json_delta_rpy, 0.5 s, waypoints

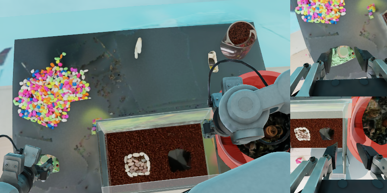R 203 -137 225, -4 1 -100, -26 -97 0, 40. L 333 318 95, 34 -23 -91, -56 -83 0, 44. Camera 109 97 1338, 22 -9 -97, -37 -93 0

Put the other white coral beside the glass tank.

{"right": {"position": {"x": 0.1, "y": -0.1, "z": 0.1}, "grip": 0.40}, "left": {"position": {"x": 126.0, "y": -166.6, "z": 3.8}, "rotation": {"roll": 1.0, "pitch": 1.1, "yaw": 1.7}, "grip": 0.45}}
